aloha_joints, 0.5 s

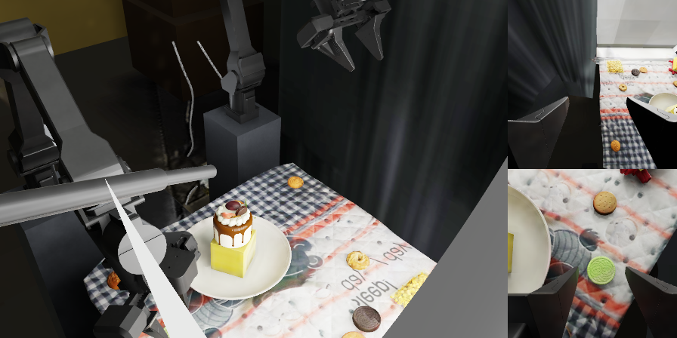R joints -1 113 75 -31 -12 -29, 438 -225 40, 35 20 -91, 50 -86 0, 56. L joints -1 71 73 -44 1 -1, 355 243 277, 74 -2 -67, -1 -100 2, 70. Camera 847 -410 637, -62 51 -60, 64 77 0
[-0.009, 1.243, 1.276, -0.768, 0.015, -0.017, 0.81, -0.024, 1.970, 1.311, -0.548, -0.213, -0.514, 0.65]

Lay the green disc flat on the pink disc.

[-0.009, 1.243, 1.277, -0.768, 0.015, -0.017, 0.82, -0.021, 1.988, 1.302, -0.521, -0.211, -0.512, 0.65]
